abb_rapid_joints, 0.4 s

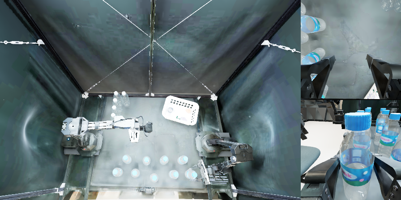R joints 95 16 67 84 -89 -8, -223 -275 116, -22 98 -1, 98 22 3, 49. L joints 5 4 -4 -1 90 -2, 25 104 224, -1 1 -100, 100 9 0, 63. Camera -230 13 1252, 45 -1 -90, 1 -100 2
T_ROB_R: MoveAbsJ [95.2,15.8,67.2,83.6,-89.5,-8.1], vmax, fine, tool0;
T_ROB_R: g_MoveTo 49.2;
T_ROB_L: MoveAbsJ [4.5,3.7,-3.6,-1.3,90.4,-1.6], vmax, fine, tool0;
T_ROB_L: g_MoveTo 63.0;

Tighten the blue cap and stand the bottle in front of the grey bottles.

T_ROB_R: MoveAbsJ [91.4,-0.2,66.7,82.5,-87.3,-23.6], vmax, fine, tool0;
T_ROB_R: g_MoveTo 28.8;
